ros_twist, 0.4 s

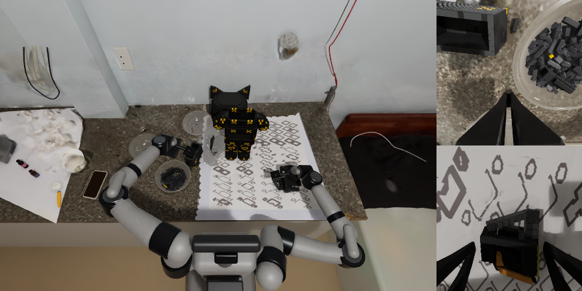R 358 -316 37, -2 20 -98, 100 9 0, 86. L 493 237 102, 7 3 -100, -95 30 -6, 5. Camera -121 22 1140, 54 -1 -84, -1 -100 0

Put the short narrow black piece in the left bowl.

right_twist: {linear: {x: -0.001, y: -0.002, z: 0.004}, angular: {x: 0.00, y: 0.01, z: -0.01}}
right_gripper: {position: 0.090}
left_twist: {linear: {x: 0.053, y: 0.131, z: -0.001}, angular: {x: -0.03, y: -0.07, z: 0.44}}
left_gripper: {position: 0.000}
